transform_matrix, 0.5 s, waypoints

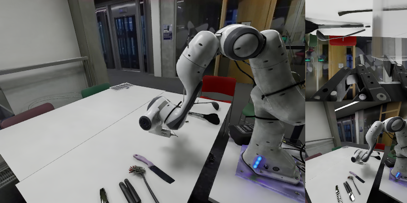R 520 5 172, 17 -92 -35, 98 18 -1, 37. Camera 90 750 657, 54 -73 -41, -81 -58 -5
matrix: -0.068 0.984 0.167 0.520 0.345 0.181 -0.921 0.005 -0.936 -0.005 -0.352 0.172; gripper: 0.037

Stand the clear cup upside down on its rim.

matrix: -0.069 0.983 0.171 0.525 0.351 0.185 -0.918 0.004 -0.934 -0.003 -0.357 0.164
